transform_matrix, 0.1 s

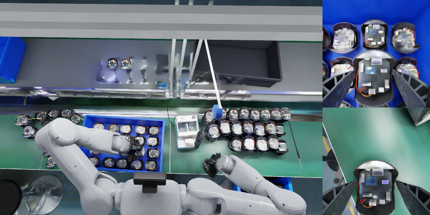R 150 -327 25, 8 19 -98, 93 -37 0, 66. L 217 114 73, -1 -36 -93, -100 4 0, 64. Camera 71 -45 1254, 35 2 -94, 2 -100 -1
right matrix: 0.358 0.931 0.076 0.150 0.911 -0.366 0.191 -0.327 0.206 0.001 -0.979 0.025; gripper: 0.066
left matrix: -0.033 -0.999 -0.012 0.217 -0.933 0.035 -0.359 0.114 0.359 -0.001 -0.933 0.073; gripper: 0.064

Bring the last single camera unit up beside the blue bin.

right matrix: 0.357 0.931 0.077 0.148 0.910 -0.365 0.196 -0.325 0.210 0.000 -0.978 0.073; gripper: 0.049
left matrix: -0.033 -0.999 -0.011 0.217 -0.932 0.035 -0.360 0.114 0.360 -0.001 -0.933 0.073; gripper: 0.050
